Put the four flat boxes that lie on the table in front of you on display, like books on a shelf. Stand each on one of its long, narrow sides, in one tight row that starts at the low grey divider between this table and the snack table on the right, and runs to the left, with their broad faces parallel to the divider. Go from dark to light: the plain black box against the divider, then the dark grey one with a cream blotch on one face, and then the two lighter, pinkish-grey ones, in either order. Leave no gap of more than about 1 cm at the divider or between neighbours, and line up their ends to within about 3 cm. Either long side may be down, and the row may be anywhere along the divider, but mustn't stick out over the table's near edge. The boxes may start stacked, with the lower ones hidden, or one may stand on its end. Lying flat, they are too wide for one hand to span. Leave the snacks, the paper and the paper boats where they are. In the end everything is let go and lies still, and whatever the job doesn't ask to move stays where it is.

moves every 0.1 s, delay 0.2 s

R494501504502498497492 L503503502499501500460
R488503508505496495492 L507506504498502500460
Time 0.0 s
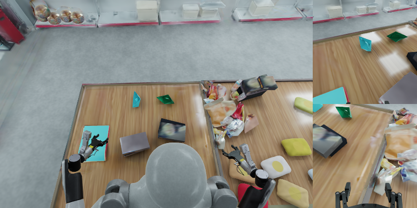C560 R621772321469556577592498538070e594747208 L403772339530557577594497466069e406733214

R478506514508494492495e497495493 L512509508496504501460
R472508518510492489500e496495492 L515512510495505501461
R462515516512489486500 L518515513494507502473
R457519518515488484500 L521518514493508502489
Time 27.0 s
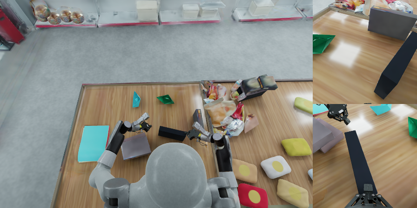C560 R547794356427559533544504590000e605759256 L485803374566567534547499412000e418749277

R463497512501487496540e501490543
R474496514501490498537e503487537
R492499509501495498525
R497498504501499499513
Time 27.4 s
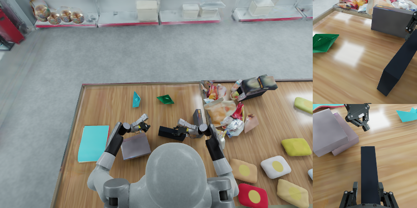C560 R531793361425564518524501597053e605757271 L484804373566567535547500412000e417749275

hold
hold
hold
hold
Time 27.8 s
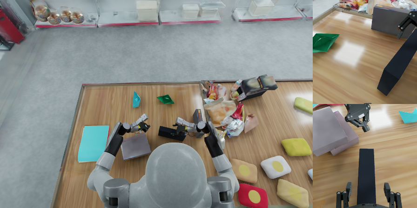C560 R530793362426564518523500597066e605756275 L484804373566567535547500412000e416749275

R502505499
R504511497
R502519497499499500500
R498523499e503498502
R495520500e503497504
R497516500
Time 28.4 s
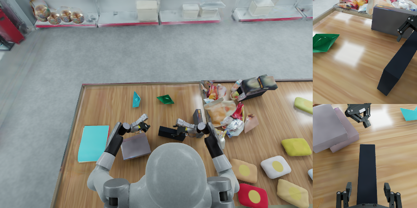C560 R530799361425564518523500597066e605756274 L484804373566567535547500412000e416749275

R498508501500500500460
R498503500500500501460
R499500501500500501460
R499500500500500500462
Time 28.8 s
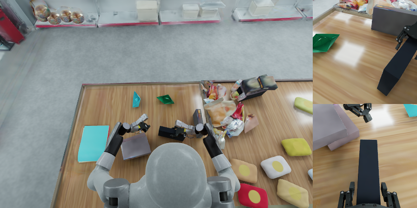C560 R530803361426564517522500597047e605755275 L484804373566566535547500412000e416749275

R499500500500500500462
R500500500500500500462
R500492500 L494500495500499499500
R500483500 L487500490499497498500
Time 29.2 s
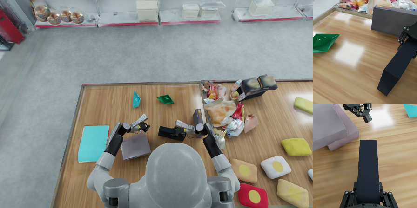C560 R530803361425564517522500597039e605755275 L484804373566566535547500412000e416749275

R506468503501506500490 L477501485498496497500
R511458507501511501490 L472501482498495496500
R518448507501516501490 L469503480499494496500
R522440508501520500490e514495485 L470503479499494496500
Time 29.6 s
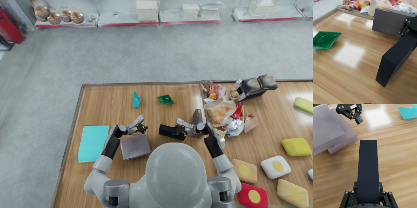C560 R532793362427564523531500595039e608754273 L476803368567564538552496415000e412748268

R530438509501523500490 L469503478498495495500
R536441511501525500490 L469503479498495495500
R547456513501526500490 L469503479498494496500
R554468514502526501490 L471503479498494496500
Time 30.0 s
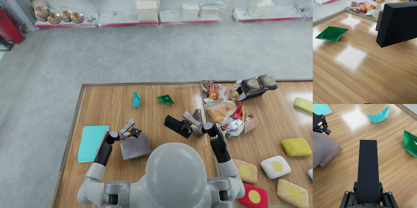C560 R545769367440565546561501579039e611754267 L464803360569559542558490419000e406746257

R560487514501526501490 L470503479498495496500
R562497513500524501490 L470503479498495496500
R563503513500523501490 L469503479498494495500
R564503514500523500490 L469504478497494495500
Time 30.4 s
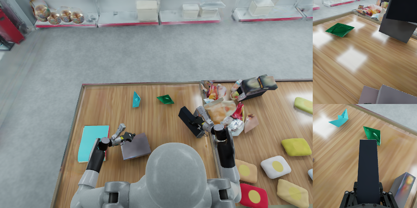C560 R569762372461564566586500551039e609756262 L452802353570555547563485424000e402742247

R563503514500524500490 L469505478497495496500
R564502515499524500490e529481495 L469503479498495496500
R552506521498521499490e517487508 L469503478498494495500e500495481
R543508528499519498490 L469504478497494495500e501496481
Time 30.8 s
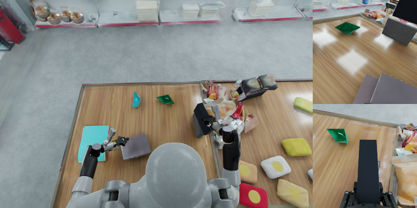C560 R594763378483563576598501520039e608757259 L440802345570550551567478429000e399738239

R516526519501509500490 L470504479497494495500
R500544507 L470503479498494496500
R498559497 L470503479498494496500
R499560497e502500485 L470503479498494495500
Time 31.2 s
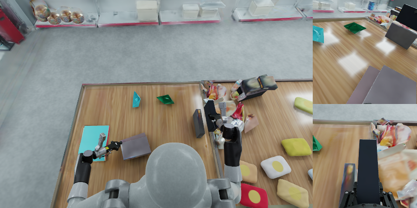C560 R605774386497563578600500504039e610756260 L428803337569547555571471436000e399736233

R499553498e501500491 L469503479498494495500
R500547497 L469503479498494496500
R501533498 L475503482498496496500
R501523499 L480503486498497497500
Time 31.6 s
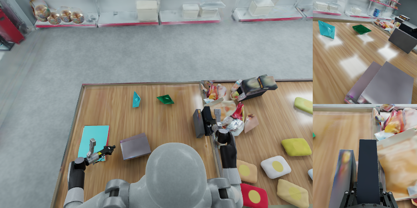C560 R605795385497564577600500504039e609757255 L416803329568543560573465442000e399733229

R506512501 L488502493e494492500
R508506501 L496501498e493491501
R506503502 L499503498
R503502502 L500502499
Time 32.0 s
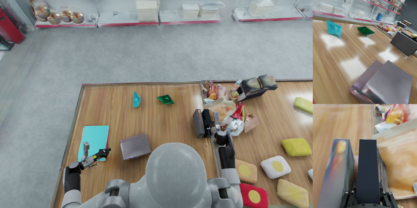C560 R606803385497564576600500504039e609757255 L411803326567542561574462444000e398732228

R501500501500500500514
R500499501500500500509
R500499501500500500507 Le496495501
Le496495501
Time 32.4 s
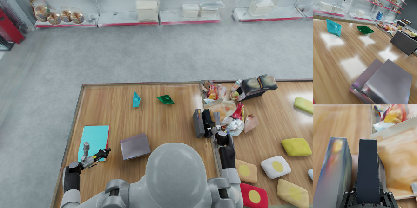C560 R607804385497564576600500504048e609757255 L411803326567542561574462444000e397731228

L499501498
hold
hold
hold
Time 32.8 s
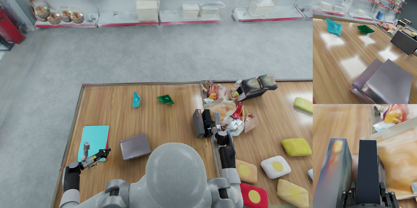C560 R607803385497564577600500504048e609757255 L410804326567542561574462445000e396730229

hold
hold
hold
R500491500
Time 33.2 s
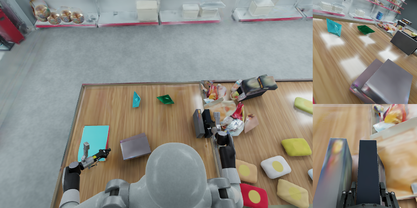C560 R607803385497564577600500504048e609757255 L411803326567542561574462445000e396730229

R501481500
R502469501
R502464501
R486472494507494497500
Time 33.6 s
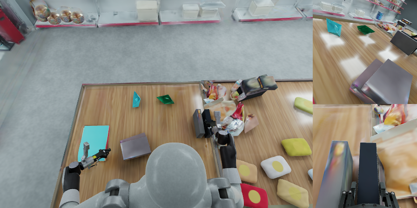C560 R607797385497565576600500504048e610756254 L411803326567542561574462444000e396729229

R470482487512487494500
R455503473514482491500
R448510470516479489500
R444516466516477488500
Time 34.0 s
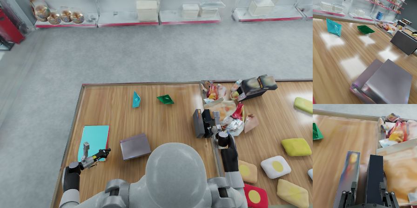C560 R597787382490551585598489518048e613753248 L411803326567542561574462445000e396729229

R447514468517477488500
R447515468516478489500e499496483
R448515469516478489500e496500489
R447514469517478490500
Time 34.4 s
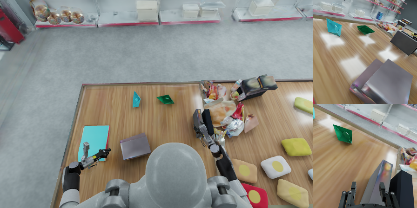C560 R574790371468531589583463543048e615750238 L411803326567542561574462445000e396729229

R448514470517478490500
R448515470517478490500
R448513472518479489500
R448514472518479489500
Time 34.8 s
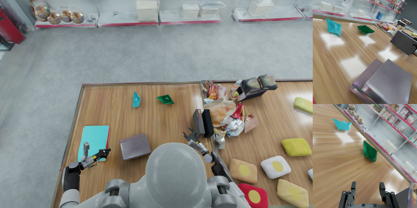C560 R552795358443516581558438553048e614751238 L411803326567542561574462445000e396729229

R448514472518478490500
R449515473518478490500e482515515
R449515473518478490500e480515516
R449515473518479490500
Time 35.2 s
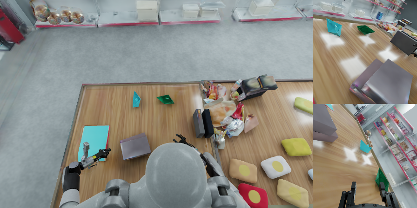C560 R533801348424509564532419549048e610755243 L411803326567542561574462445000e396729229

R450515473518479490500
R451515473518478490515
R452516473518478490515
R457513477516481492510
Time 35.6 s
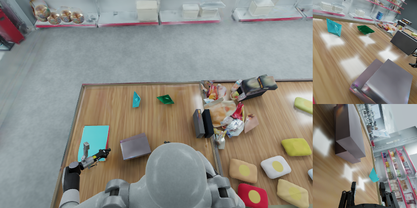C560 R512809335408509539503405530050e604760251 L411803326567542561574462445000e396729229

R462511480514484493500
R472508486510488495500
R479505490507492496500
R489503495504496498500
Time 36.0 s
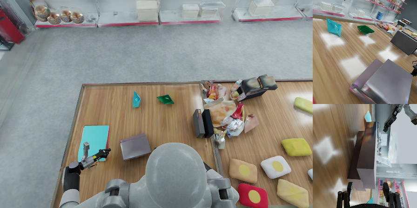C560 R495815325402516515485401506062e599762260 L411803326567542561574462445000e396729229

R495500498
hold
hold
hold
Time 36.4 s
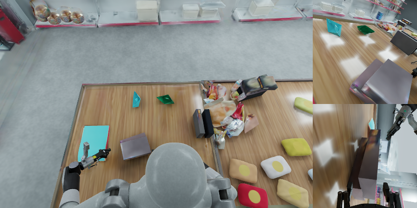C560 R492816324402517512483401502062e597763263 L411803326567542561574462445000e396729229

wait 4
R494501502
R487502504
R478502505
R474502505
R476500503
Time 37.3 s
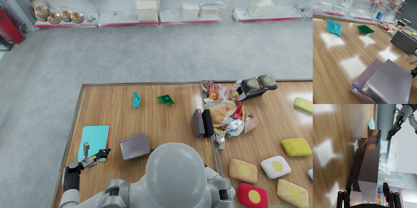C560 R487817325402517512483402502062e593764264 L411803326567542561574462445000e396729229

R480500503
R489501502500500500460
R496500501500500500460
R500501500500500500460
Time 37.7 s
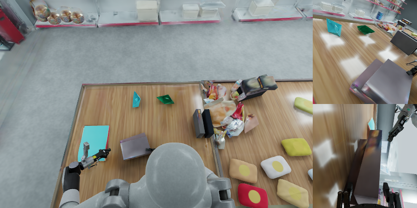C560 R479817326402517512483401502050e588765266 L411803326567542561574462445000e396729229

R500501500500500500460
R500501500500500500460
R500500500500500499460
R500494500500500502490
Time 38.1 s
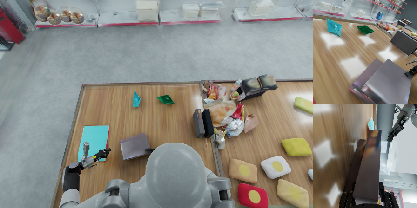C560 R479817326402517512483401502044e587765267 L411803326567542561574462445000e396729229

R501488500500500504490
R502483500500501506490
R502478501499503507460
R503482501498503506460
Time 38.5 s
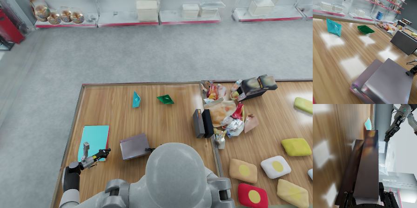C560 R479813326401512512488401501041e588765266 L411803326567542561574462445000e396729229

R503485501499502505462
R502489501499501504462
R500494501500501502462
R500496501
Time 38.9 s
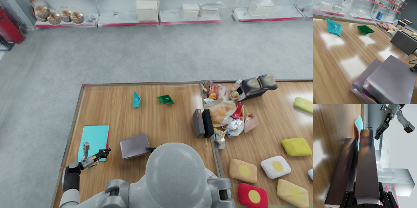C560 R480808326401507515494400503039e589765264 L411803326567542561574462445000e396729229

R500496501
R500497501
R500497501
R500497501
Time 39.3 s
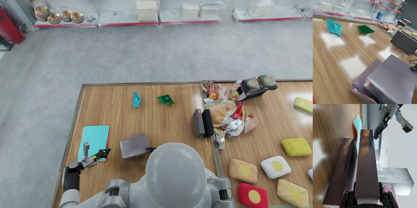C560 R480808327401506515494400503039e590765264 L411803326567542561574462445000e396729229

R500498501
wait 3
R507499503497503502490
R513498506495506504490
R523498509492509506490
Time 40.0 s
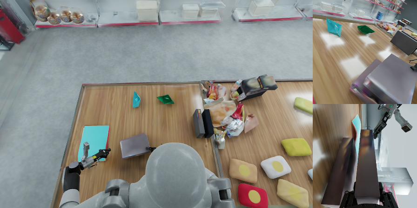C560 R480807327401505516495400504039e590765263 L411803326567542561574462445000e396729229

R529497511490512507490
R536497514487516509490
R540497515485519511490
R542498516484521511490
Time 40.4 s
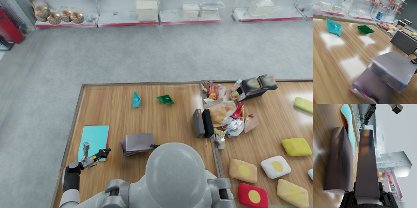C560 R492804333406497534510402518039e593764255 L411803326567542561574462445000e396729229

R541498515483521512490
R540498513483520512490
R538498513483520512490
R537496513483521513490
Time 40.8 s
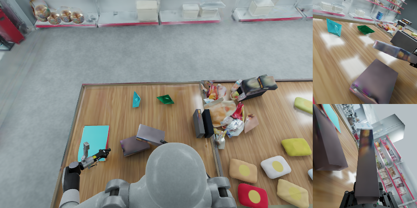C560 R510803341422493563536413534039e594763242 L411803326567542561574462445000e396729229

R536496513483521513490
R536496512484520512490
R536495513484520512490
R536495513484520513490
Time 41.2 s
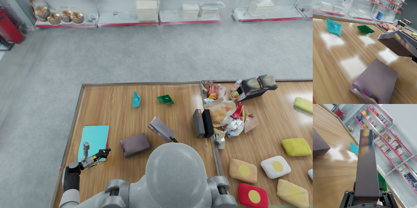C560 R527801347447499585562431538039e591761230 L411803326567542561574462445000e396729229

R536494514484520513490
R538494515484520513490e478497481
R539492516485521513490e478498486
R541491517485521512490
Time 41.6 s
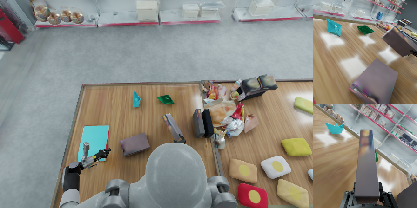C560 R544801354474514596584454529039e584760222 L411803326567542561574462445000e396729229

R540490517485520512490
R538491517488517511490
R535492517491515510490e498507514
R530501513495508505490e513505513
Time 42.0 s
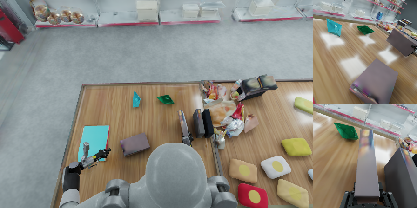C560 R561800359499534594596475510039e578760220 L411803326567542561574462445000e396729229

R523506509500501500490
R517509504
R512506502
R511502502e515499503
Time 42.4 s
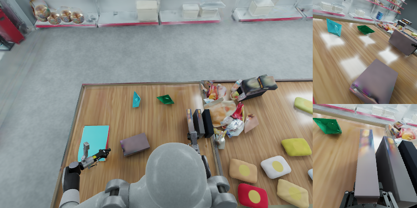C560 R572802362505539592598480503039e580761224 L411803326567542561574462445000e396729229

R513501503e517498504
R515499503
R517498503
R518498502
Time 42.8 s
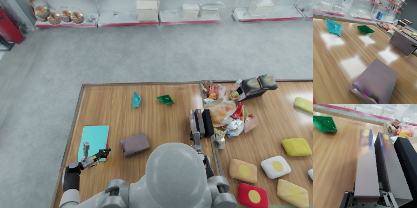C560 R576803362504539592598481504039e584761224 L411803326567542561574462445000e396729229

R515499501
R512500501
R511500501
R505501501
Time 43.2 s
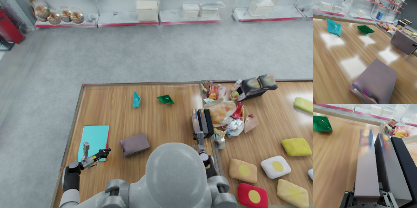C560 R583803363504538592598481504039e587760224 L411803326567542561574462445000e396729229

R502502500
R499502500
R496502500
R496502500500500500514
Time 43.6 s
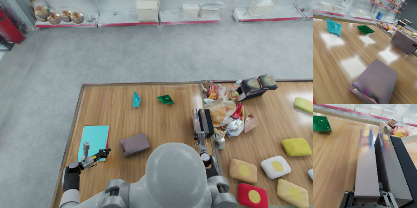C560 R584804363504538592598481504039e587760224 L411803326567542561574462445000e396729229

R496501501500500500509
R497500501500500500507
hold
hold
